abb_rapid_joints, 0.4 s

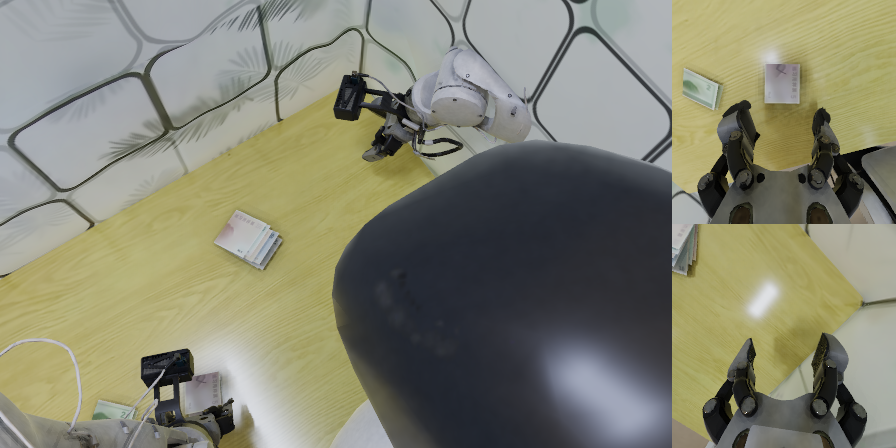R joints -35 -36 31 -87 -27 -13 54, 509 -250 97, 38 34 -86, 67 -74 0, 83. L joints -33 -71 86 -133 -56 19 32, 270 232 69, 35 -13 -93, -35 -94 -1, 77. Camera 114 87 1049, 29 -19 -94, -55 -84 0
T_ROB_R: MoveAbsJ [-34.8,-35.6,31.0,-87.5,-26.5,-12.9,54.1], vmax, fine, tool0;
T_ROB_R: g_MoveTo 83.0;
T_ROB_L: MoveAbsJ [-33.3,-70.9,86.4,-133.0,-55.6,18.8,31.9], vmax, fine, tool0;
T_ROB_L: g_MoveTo 77.3;

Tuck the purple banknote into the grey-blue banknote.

T_ROB_R: g_MoveTo 83.6;
T_ROB_L: MoveAbsJ [-32.8,-70.8,89.0,-133.4,-52.5,17.9,33.3], vmax, fine, tool0;
T_ROB_L: g_MoveTo 76.4;
